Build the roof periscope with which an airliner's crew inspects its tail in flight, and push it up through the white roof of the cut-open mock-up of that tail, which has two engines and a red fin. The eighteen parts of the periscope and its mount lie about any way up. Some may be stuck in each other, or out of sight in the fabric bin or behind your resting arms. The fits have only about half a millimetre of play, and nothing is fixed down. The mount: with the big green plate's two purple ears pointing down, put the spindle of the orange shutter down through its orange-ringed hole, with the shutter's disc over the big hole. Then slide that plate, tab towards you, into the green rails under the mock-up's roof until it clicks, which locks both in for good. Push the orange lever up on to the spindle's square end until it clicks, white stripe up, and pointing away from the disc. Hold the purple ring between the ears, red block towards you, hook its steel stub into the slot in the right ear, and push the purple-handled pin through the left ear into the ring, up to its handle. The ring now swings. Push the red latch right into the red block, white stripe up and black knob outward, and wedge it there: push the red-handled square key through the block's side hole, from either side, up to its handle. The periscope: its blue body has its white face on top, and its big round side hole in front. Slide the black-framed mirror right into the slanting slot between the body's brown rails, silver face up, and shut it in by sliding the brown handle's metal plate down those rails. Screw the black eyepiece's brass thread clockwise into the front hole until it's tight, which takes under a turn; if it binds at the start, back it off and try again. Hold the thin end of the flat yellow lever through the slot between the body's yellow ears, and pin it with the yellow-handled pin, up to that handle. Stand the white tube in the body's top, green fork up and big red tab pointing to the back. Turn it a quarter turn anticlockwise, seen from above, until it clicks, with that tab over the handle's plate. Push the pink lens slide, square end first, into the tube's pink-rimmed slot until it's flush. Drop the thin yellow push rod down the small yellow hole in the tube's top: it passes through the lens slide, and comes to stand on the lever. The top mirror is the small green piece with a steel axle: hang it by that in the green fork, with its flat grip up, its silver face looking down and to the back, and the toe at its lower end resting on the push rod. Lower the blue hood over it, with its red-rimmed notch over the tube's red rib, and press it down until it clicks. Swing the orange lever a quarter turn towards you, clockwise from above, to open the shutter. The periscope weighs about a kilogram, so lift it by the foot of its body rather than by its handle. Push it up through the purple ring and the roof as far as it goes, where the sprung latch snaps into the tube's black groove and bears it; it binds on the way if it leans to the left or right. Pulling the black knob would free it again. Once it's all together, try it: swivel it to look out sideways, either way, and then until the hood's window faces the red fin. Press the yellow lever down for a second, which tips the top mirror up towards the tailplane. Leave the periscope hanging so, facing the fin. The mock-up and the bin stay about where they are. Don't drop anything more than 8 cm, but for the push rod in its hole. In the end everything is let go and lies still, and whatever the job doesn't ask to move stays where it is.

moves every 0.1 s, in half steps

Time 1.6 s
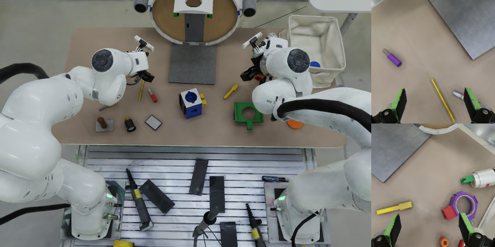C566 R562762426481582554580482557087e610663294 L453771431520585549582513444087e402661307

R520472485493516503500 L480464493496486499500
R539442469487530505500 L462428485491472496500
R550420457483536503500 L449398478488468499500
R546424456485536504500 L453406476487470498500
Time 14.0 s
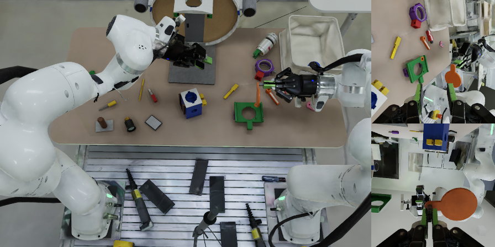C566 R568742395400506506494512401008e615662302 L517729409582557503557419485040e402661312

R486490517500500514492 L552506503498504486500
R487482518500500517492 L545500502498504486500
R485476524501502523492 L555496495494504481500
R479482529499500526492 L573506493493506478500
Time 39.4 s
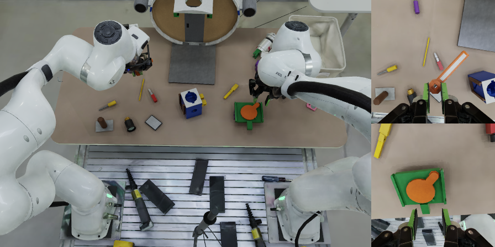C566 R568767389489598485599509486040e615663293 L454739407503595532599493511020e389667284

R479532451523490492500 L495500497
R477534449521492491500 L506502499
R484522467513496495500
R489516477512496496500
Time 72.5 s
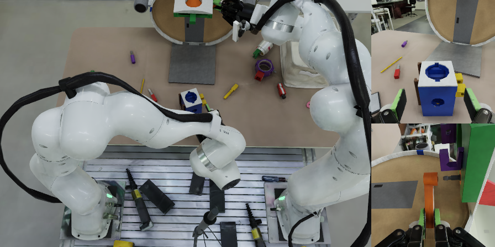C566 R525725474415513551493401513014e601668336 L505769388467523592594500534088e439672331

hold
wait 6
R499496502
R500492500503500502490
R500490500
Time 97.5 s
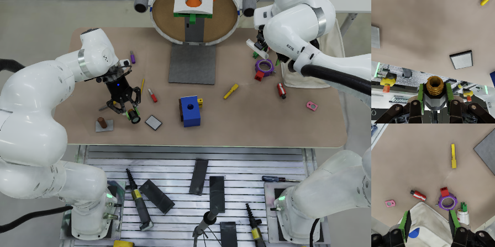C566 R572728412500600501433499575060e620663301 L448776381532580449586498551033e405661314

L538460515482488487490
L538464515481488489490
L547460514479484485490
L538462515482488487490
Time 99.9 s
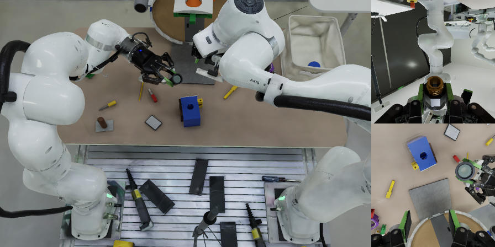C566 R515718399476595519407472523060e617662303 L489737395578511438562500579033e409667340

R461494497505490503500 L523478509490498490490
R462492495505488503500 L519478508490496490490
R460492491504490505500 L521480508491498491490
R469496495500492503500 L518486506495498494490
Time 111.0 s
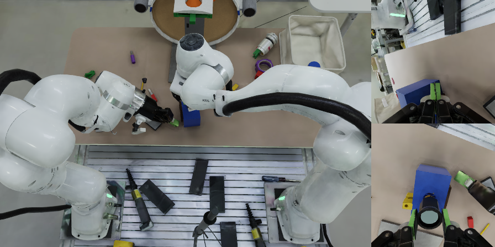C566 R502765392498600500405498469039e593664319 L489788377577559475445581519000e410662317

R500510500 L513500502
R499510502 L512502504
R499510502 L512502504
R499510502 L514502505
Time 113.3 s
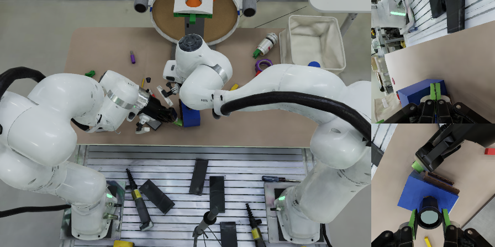C566 R502768392498600500454499589039e591665320 L492788378577559475444581519000e411662319

R497514500498592499490
R498514499498592499490
R497514500498590499490
R497514500498590499490
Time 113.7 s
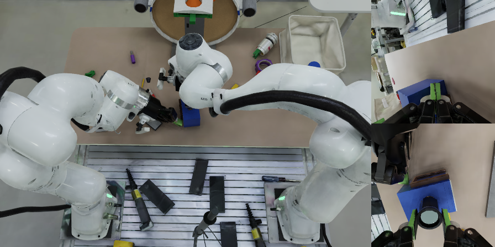C566 R502768391499600500521500598039e591665321 L492788378577559475444581519000e411662319

R497514500498592499490
R497514500498592499490
R497512500498590499490
R497512500500590500490
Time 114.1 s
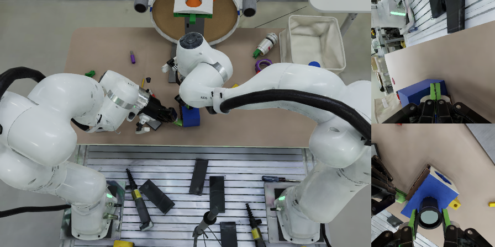C566 R502768391499600499578501562039e591665321 L492788378577559475444581519000e411662319

R497512500500592500490
R498514499500592500490
R500514500499590502490
R500514500499590502490
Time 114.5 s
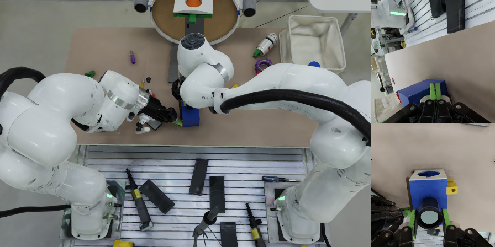C566 R502768391498600499600502498039e592665320 L492788378577559475444581519000e411662319

R499514502500592500490
R499514502498592499490
R499514502498590499490
R499512502498590499490
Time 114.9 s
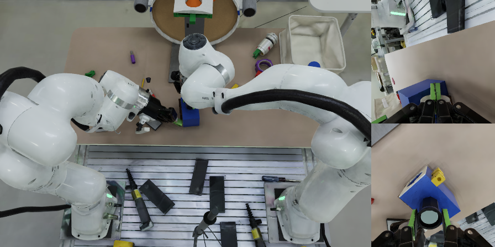C566 R502769392498600499576501435039e592665320 L492788378577559475444581519000e411662319

R500514500501590498490
R500516500501590498490
R502516501500592500490
R502516501498592499490
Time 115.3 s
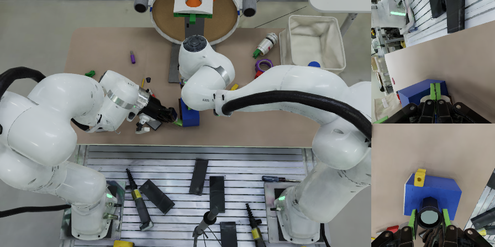C566 R502769392498600499517499402039e592665320 L492788378577559475444581519000e411662319

R500514500498590499490
R502514501501550498490
R502514501501512498490
R502514501
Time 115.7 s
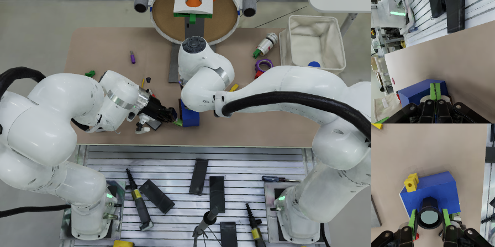C566 R502769392498600500487499401039e592665320 L492788378577559475444581519000e411662319

R502514501
R500500500
hold
hold
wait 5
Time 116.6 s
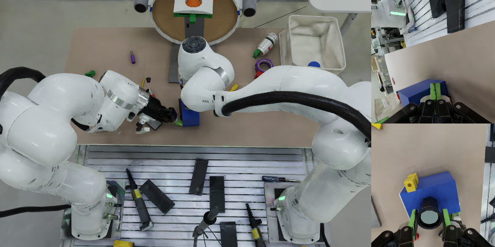C566 R502769392498600499487499401039e592665320 L492788378577559475444581519000e411662319

R500500500500500500517
R500500500500500500517
R500500500500500500517
R500500500500500500511
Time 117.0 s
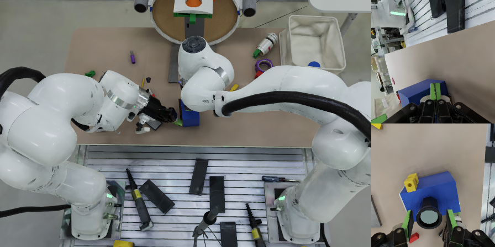C566 R502769392498600499487499401054e592665320 L492788378577559475444581519000e411662319

hold
hold
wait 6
R500500500502456501500
R500500500502414501500
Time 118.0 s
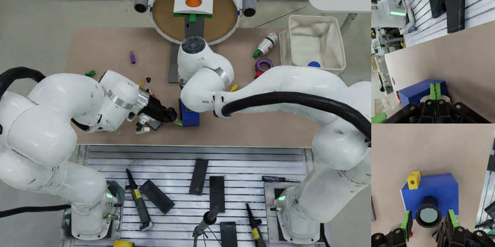C566 R501769392498600500509500400056e592665320 L492788378577559475444581519000e411662319

R502500501500400500500
R502500501500400500500
R498500499500400503500
R500500500500402503500
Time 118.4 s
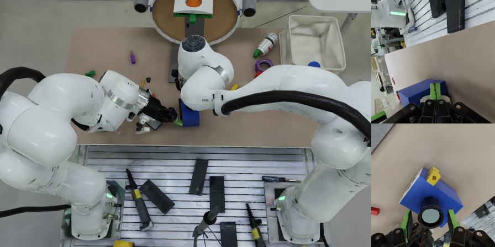C566 R501769392498600500575501434056e592665320 L492788378577559475444581519000e411662319

R500500500499402502500
R500500497500400500500
R498500499502400501500
R500500500502400501500
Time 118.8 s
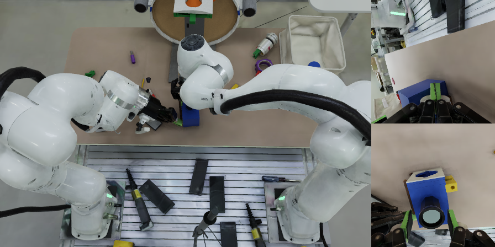C566 R501769391499600500600501494056e591665320 L492788378577559475444581519000e411662319

R502500501502400501500
R500500503502402501500
R500500503502402501500
R499500502500400500500
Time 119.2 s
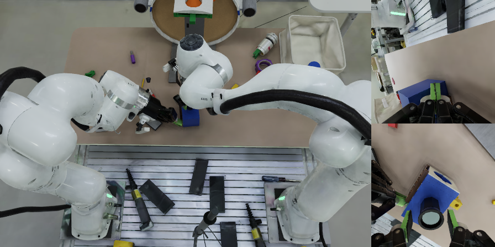C566 R502769391498600500571501571056e591665321 L492788378577559475444581519000e411662319

R500500500500400500500
R499498502502400501500
R502498501502402501500
R500498500502402501500
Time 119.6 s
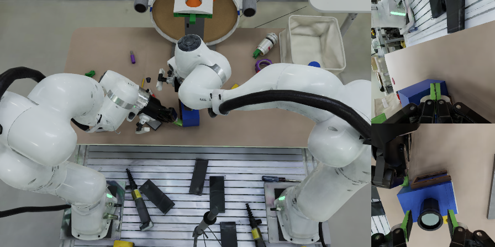C566 R502769391499600500513500599056e590665321 L492788378577559475444581519000e411662319

R502500501502400501500
R502500501502400501500
R502500501502400501500
R501500498502400501500
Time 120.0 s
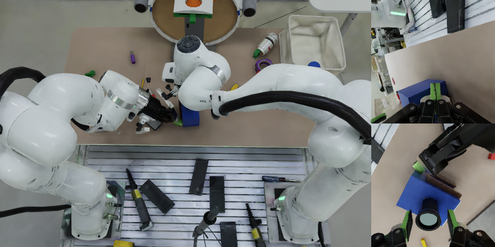C566 R502769392499600500434499575056e590665321 L492788378577559475444581519000e411662319

R501498498502402501500
R503500500502402501500
R502500501500444503500
R502500501500486503500
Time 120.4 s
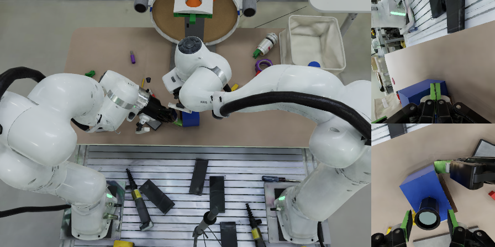C566 R502769392498600500405498532056e591665321 L492788378577559475444581519000e411662319

hold
R499498494
hold
hold
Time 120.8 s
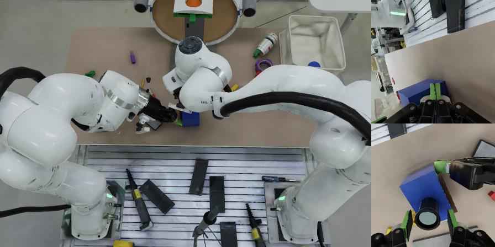C566 R502769392498600500405498531056e591665321 L492788378577559475444581519000e411662319

hold
hold
R500500500500500500460
R500500500500500500460
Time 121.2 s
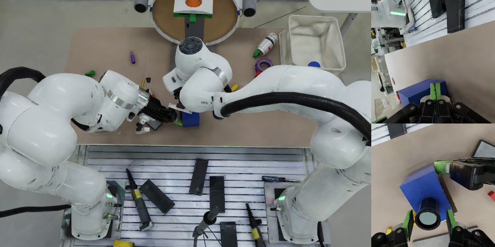C566 R502769392498600500405498531048e591665320 L492788378577559475444581519000e411662319

R500500500500500500460
R500500500500500500460
R500500500500500500461
R500500500500500500461
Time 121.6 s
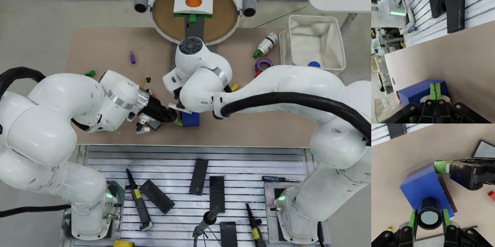C566 R502769392498600500405498531039e591665320 L492788378577559475444581519000e411662319

R500500500500500500461
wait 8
R500500500498540499490
R500504500497580500490
R500506500498592499490
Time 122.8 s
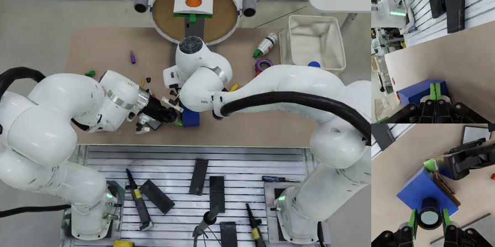C566 R502769392497600500424498565039e591665321 L492788378577559475444581519000e411662319

R500508500498592499490
R500512500497592498490
R500514500497590498490
R500516500497590498490
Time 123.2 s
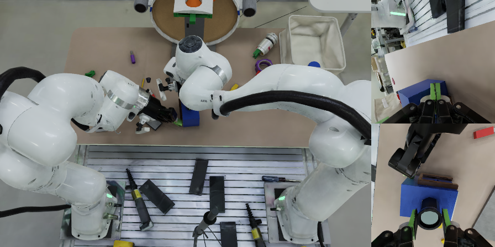C566 R502770391498600500483499598039e591665321 L492788378577559475444581519000e411662319

R500516500497592498490
R501516498497592498490
R501516498497592498490
R501514498497592498490
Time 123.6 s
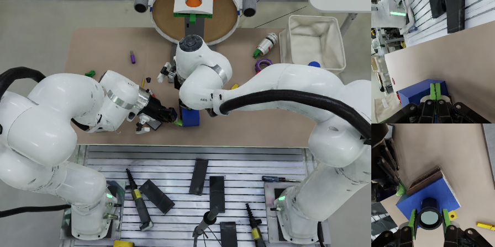C566 R502770391498600500550501586039e591665321 L492788378577559475444581519000e411662319

R501512498496590499490
R501512498497590500490
R500512497498592499490
R500512497498592499490
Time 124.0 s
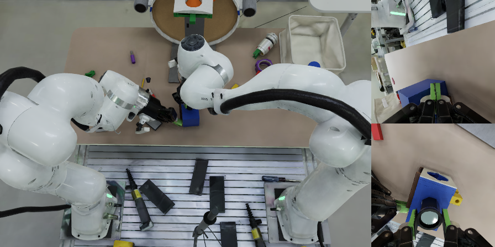C566 R502770392498600500594502535039e591665321 L492788378577559475444581518000e411662319

R500512497497592498490
R500500500500500500490 L502498497
R500500500500500500490 L505498493
R503498502498516499490
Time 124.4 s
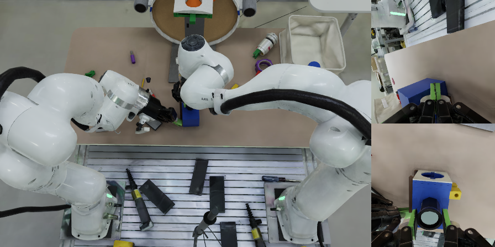C566 R502770392499600500599501512039e591665321 L492788378577559475444581519000e411662319

R502498504500512500490
hold
hold
R497498500500500500516
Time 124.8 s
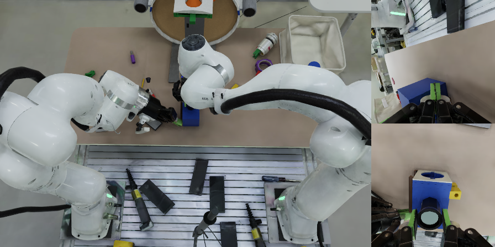C566 R502770392499600500600501510039e592665321 L492788378577559475444581518000e411662319

R497498500500500500516
R499498502500500500516
R499500502500500500511
hold
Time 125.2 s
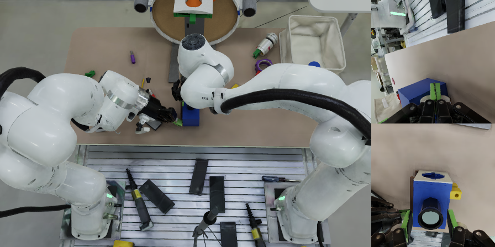C566 R502770392498600500600502510055e592665321 L492788378577559475444581518000e410662318

hold
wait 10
L477484508503504502500
L455470515506510502500
L448472517509522504538
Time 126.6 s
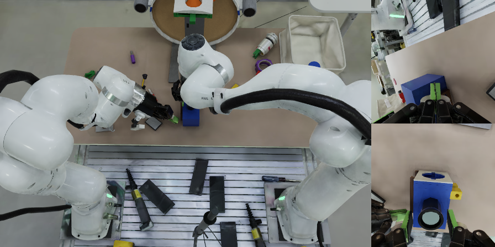C566 R502770392499600500600502510055e591665321 L487784379575560473445580525002e409662316

L459490513513530509538
L475502514515534510534
L477500515516534509524
L474502513516534509514
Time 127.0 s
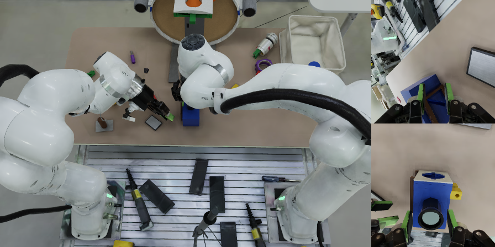C566 R502770392499600500600501510055e591665321 L482784381565568465448573544033e409662317

L474502513516534509505
L475500514516534509500
L474502519516532509500
L473502520516532509500
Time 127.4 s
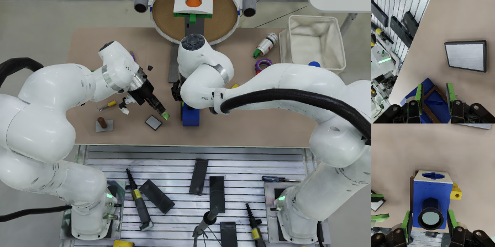C566 R502770392499600500600501510055e591665321 L476784385550577460459562567038e409662319

L474504519516534509500
L474502523516534512500
L477502525516532512500
L476502527516532509500
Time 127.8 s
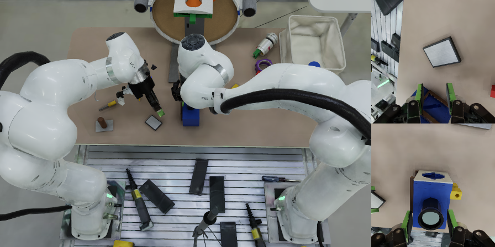C566 R502770392499600500600501510055e591665321 L471784389534585460474549583038e410662321

L476504527516534509500
L474504530516534509500
L477500533517532510500
L476502534517532510500
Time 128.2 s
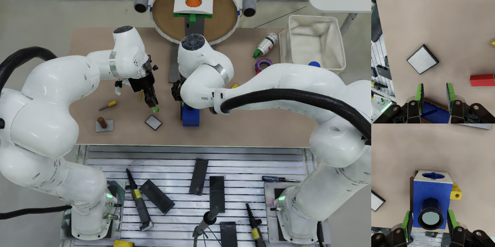C566 R502770392499600500600501510055e591665321 L466784395520591465493537593038e411662322

L476504534517534510500
L476504537516534509500
L475504539517532510500
L477502540517532510500
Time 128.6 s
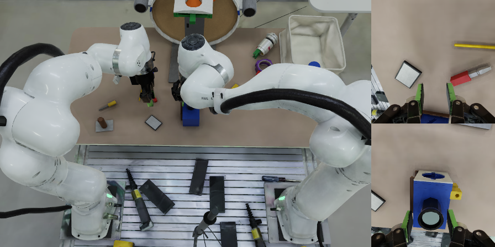C566 R502770392499600500600501510055e591665321 L462784401508596472512527596038e411663323

L477502540517532510500
L475502541517532510500
L476504544517532510500
L477504543517532510500
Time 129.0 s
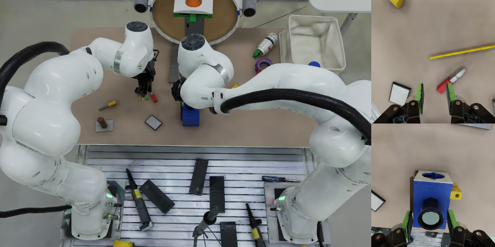C566 R502770392499600500600501510055e591665321 L457784409496599485533516593038e411663324

L478504545516532509500
L476502547517534510500
L474502550519534508500
L474504550519532508500
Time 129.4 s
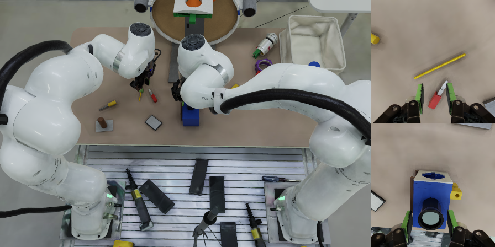C566 R502770392499600500600501510055e591665321 L452784420487599501557506582038e411663324

L474504550516532509500
L475502553517532510500
L477502557519532508500
L475504559519532508500
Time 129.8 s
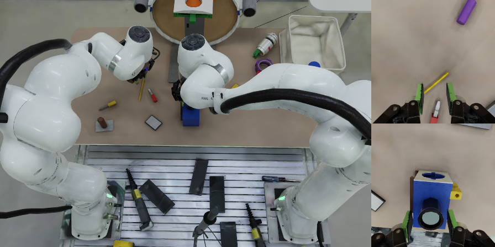C566 R502770392499600500600501510055e591665321 L448784430483597518575501566038e411663326

L475504559519532508500
R500482500 L478504563517534510500
R500462500 L476504564517534510500
R500478520491506499532 L476502564517532507500
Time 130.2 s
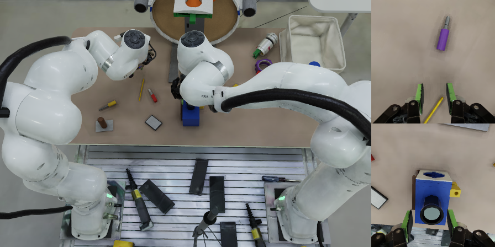C566 R502766393499600499600501509056e591665321 L443784443484593534589499545038e410664329

R501506537484510498532 L478502558517528507500
R497526539486508500530 L485502538511518505500
R491520526490504500520 L491504526507512505500
R496510509493504500511 L495500524505512503500
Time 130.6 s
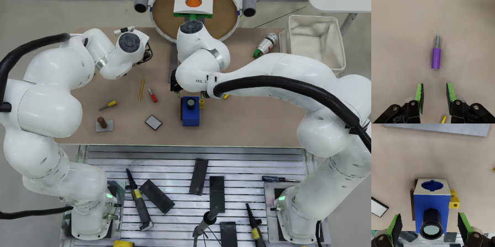C566 R502769399500600491600501504084e587668327 L441784449486590542594499534038e410664333

R498514516491504499500 L491500523506510502500
R498520520493504500500 L492504519504508501500
R495510511494504501500 L495504514503506502500
R497506508494502501500 L495502514503506502500
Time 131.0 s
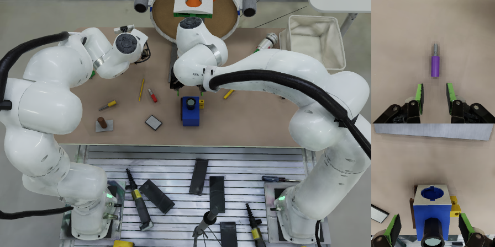C566 R501772402500599486600500501087e584670332 L440784453487588546596500527038e409665334

R500508507494502501500 L495502514503506502500
R497510510494502501500 L495502514504506501500
R497510510494502501500 L495502514504506501500
R497504505 L496502509
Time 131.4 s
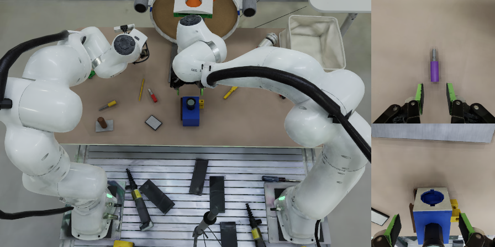C566 R501774404500599483600500499087e582672334 L439784455489587549597500523038e409665335

L495504507
L499502504
L499502504
hold
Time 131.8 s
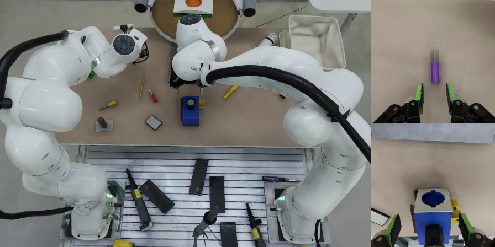C566 R501774404500598483600500499087e582672335 L439784455489586549597500523038e409665336

hold
hold
hold
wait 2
R500516497
